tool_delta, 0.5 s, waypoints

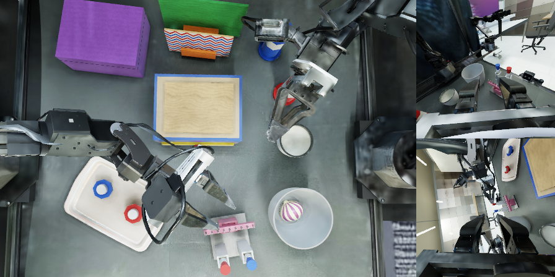R 114 442 47, -54 33 -77, 20 94 27, 26. L 41 511 -92, 77 23 -60, -64 17 -75, 40. Camera 700, 3 100 8, 100 -3 0

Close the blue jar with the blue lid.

R500500500500500500499 L472433361561462522510
